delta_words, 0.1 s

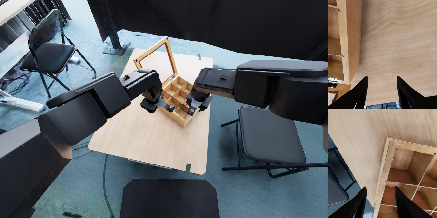R 150 622 364, -2 100 -4, -86 0 51, 45. L -61 620 363, -7 100 5, -50 1 -87, 45. Base. Camera 735, -1 87 50, 100 1 0

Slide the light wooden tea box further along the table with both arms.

R right 0 tipaway 0 open 1 L tipaway 0 open 1 B506508489
